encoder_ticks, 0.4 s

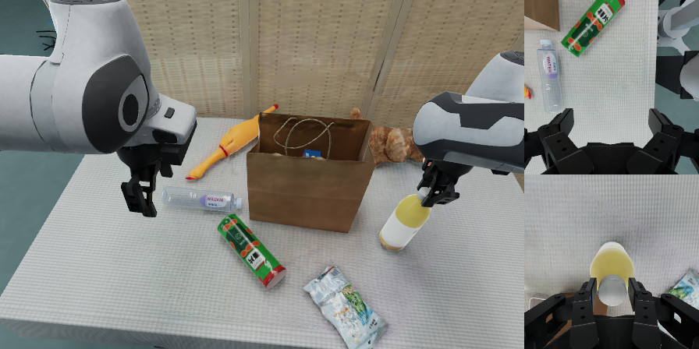R joints -10 -12 3 -141 1 129 38, 450 -308 230, 0 0 -100, -100 1 0, 36. L joints 4 -41 -4 -151 -3 108 49, 324 244 321, -4 -1 -100, -100 3 4, 85. Camera 7 40 789, 63 3 -78, 9 -100 3
1931,1915,2081,444,2056,3520,2480,36,2098,1585,1999,335,2009,3272,2601,85

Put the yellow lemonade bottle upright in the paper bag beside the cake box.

1931,1911,2083,442,2057,3519,2481,0,2098,1585,1999,334,2009,3272,2601,85
